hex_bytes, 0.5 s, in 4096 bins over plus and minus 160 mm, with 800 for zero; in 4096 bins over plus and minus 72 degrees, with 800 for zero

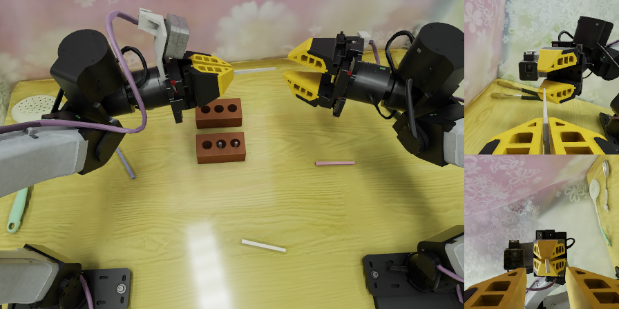R 101 390 337, -95 4 30, -5 96 -28, 30. L -3 381 315, 97 -2 25, 24 -28 -93, 4. Camera 634, 2 90 43, 100 -2 0

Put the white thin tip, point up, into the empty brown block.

7A68138827E07CF803AF57F57F68057FD7FD7F3FFF
